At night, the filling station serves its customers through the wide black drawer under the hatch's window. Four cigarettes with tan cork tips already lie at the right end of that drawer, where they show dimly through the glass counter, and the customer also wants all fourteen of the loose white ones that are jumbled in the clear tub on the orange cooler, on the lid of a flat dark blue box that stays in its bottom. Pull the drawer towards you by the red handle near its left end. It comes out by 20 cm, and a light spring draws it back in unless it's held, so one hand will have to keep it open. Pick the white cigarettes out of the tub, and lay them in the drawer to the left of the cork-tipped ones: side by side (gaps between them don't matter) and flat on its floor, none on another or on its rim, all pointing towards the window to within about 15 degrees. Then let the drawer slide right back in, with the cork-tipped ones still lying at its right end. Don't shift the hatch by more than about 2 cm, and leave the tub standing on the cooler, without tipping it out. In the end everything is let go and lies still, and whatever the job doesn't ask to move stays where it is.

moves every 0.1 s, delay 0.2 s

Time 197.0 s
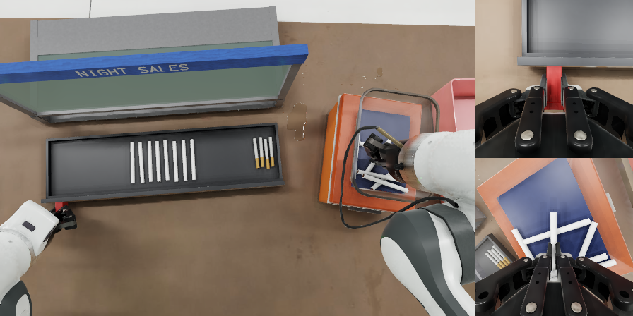C581 R574681272498598518580512442007e604583149 L405713247498594534600499508017e405583134

R499500497
hold
hold
hold
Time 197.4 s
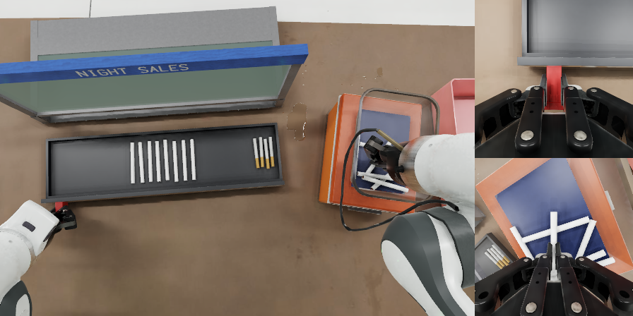C581 R574681271498598518580512442007e604583148 L405713247498594534600499508017e405583134

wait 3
R504498507
R508496512
R509489513
R509481514
R506473513
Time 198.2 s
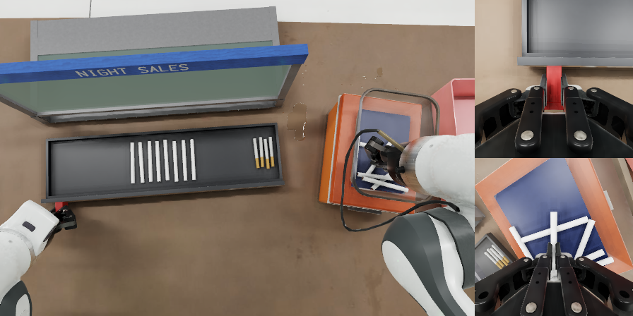C581 R576681271498598518580512441007e604583148 L405713247498594534600499509017e405583134

R503467511
R501461508
R501456506
R501448505
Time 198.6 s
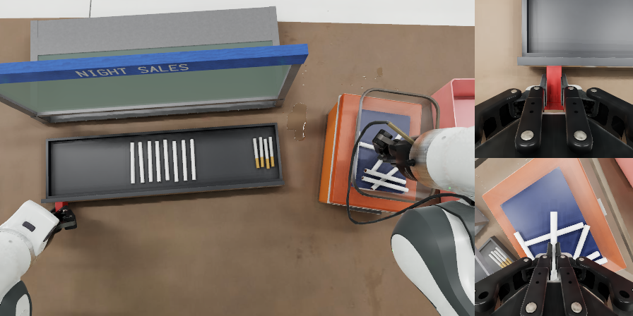C581 R576675273498598518579512440007e605583147 L405713247498594534600499509017e405583134

R501442505
R501455505
R501471505
R501487505
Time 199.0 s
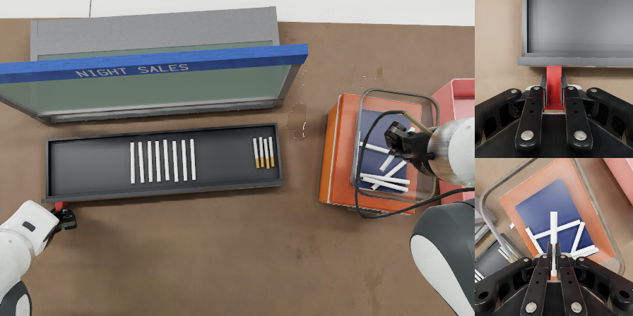C581 R577660273498598518579513440007e605583145 L405713247498594534600499509017e405583134

R500495505
R500496505
R500496505
R500496505
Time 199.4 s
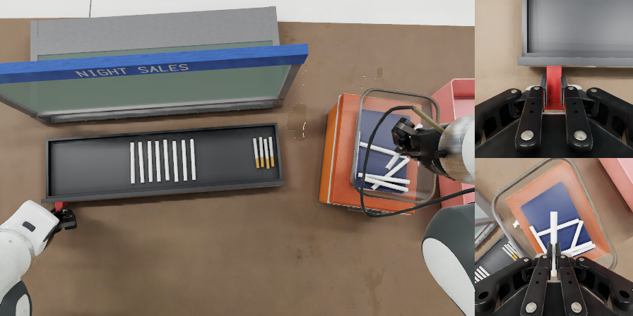C581 R577659273498598518579513441007e606583144 L405713247498594534600499509017e405583134

R500497505
R500499505
R500501505
R500502504
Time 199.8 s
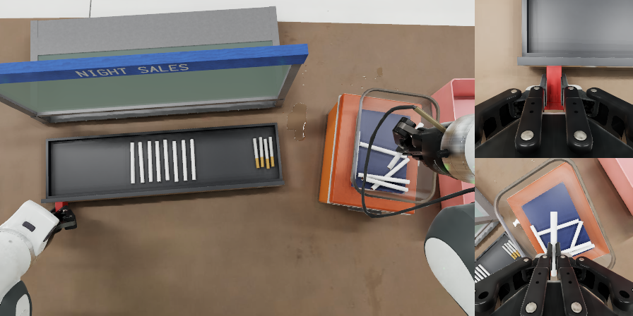C581 R577657273498598518580512442007e606583145 L405713247498594534600499509017e405583134

R500503503
R500502502
hold
hold
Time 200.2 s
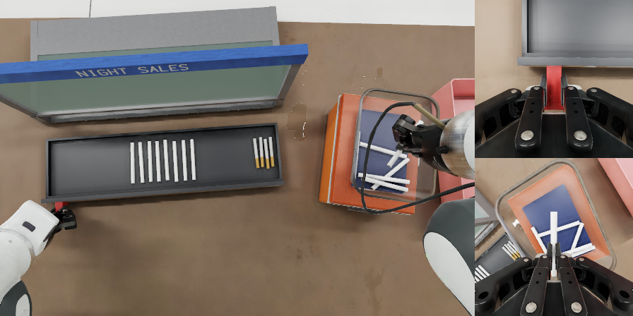C581 R577658274498598517580512442007e605583146 L405713247498594534600499509017e405583134

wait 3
R499499498
R499499498
R499499498
R499499498
R486496498499498501493
R474492499499496500493
R461489500498493500493
R452489501498492499493
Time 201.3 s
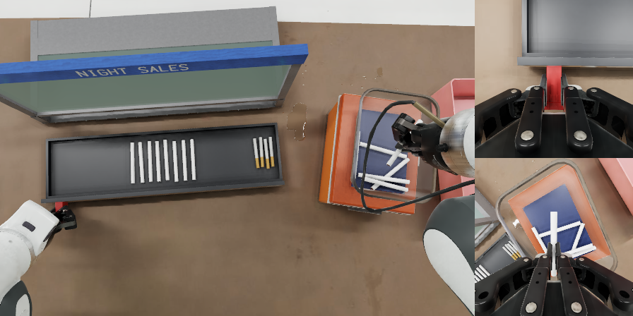C581 R574657274497599517581512443007e604583147 L405713247498594534600499509017e405583134

R448491504498492499493
R448496507498492498493
R448499508498492498493
R448501508497492498493
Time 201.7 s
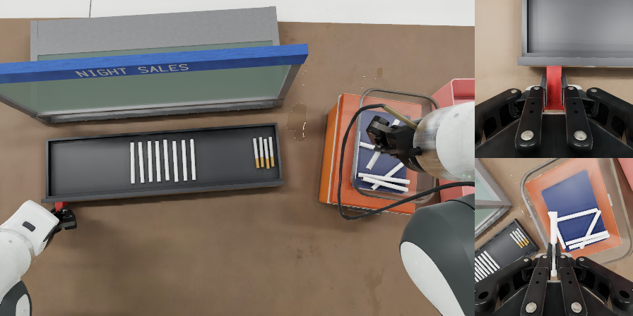C581 R561653273496599515586511450007e602584149 L405713247498594534600499509017e405583134

R462502508498495498493
R462504508498495498493
R460505508498494498493
R454506507498493498493
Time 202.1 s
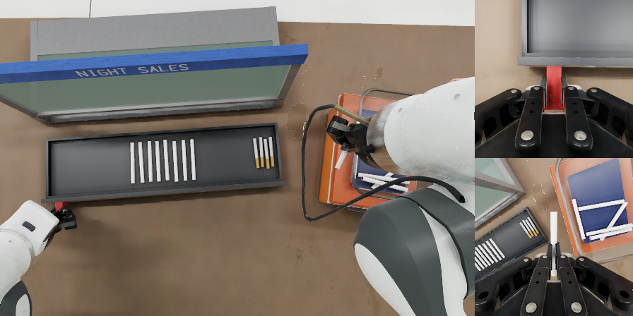C581 R548653273496599513590509457007e598585154 L405713247498594534600499509017e405583134

R464506506499495498493
R463509507499494498493
R462512508499494498493
R457515508498492498493
